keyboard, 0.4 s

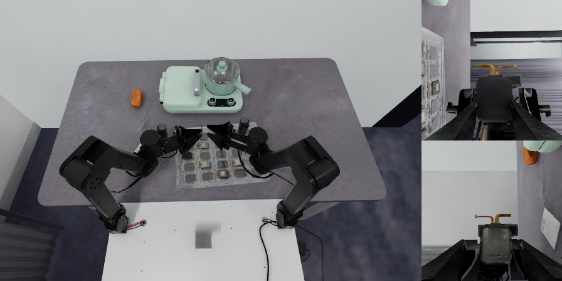R 8 743 445, -92 0 40, 0 100 -1, 54. L -32 748 435, 90 3 43, 3 -100 1, 34. Camera 916, 1 88 48, 100 -2 0

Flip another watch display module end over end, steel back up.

R> a11 f1 w3 L> x6
